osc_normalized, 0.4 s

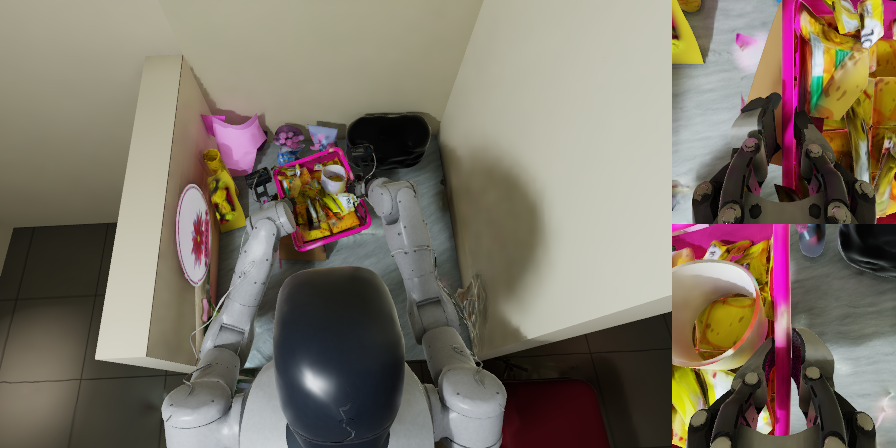R 621 -77 279, 58 38 -72, 29 -92 -25, 14. L 569 135 282, 61 0 -79, 28 -93 22, 10. Camera 34 -15 1384, 38 0 -92, -5 -100 -2

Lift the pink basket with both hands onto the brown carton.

[0.091, 0.294, -0.069, -0.004, -0.006, 0.037, 1.00, 0.049, 0.279, -0.073, -0.006, 0.003, 0.047, 1.00]
